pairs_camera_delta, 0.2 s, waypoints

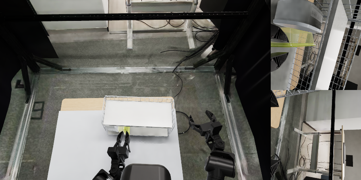R 355 126 1147, -27 -71 65, 96 -25 12, 94. L -63 261 1173, 15 -71 69, 96 -6 -27, 21. Camera 1275, -1 -45 -89

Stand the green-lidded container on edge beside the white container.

L: position x=-10 y=+20 z=-18 rotation rx=+0.0 ry=+1.4 rz=+3.9 grip=+1
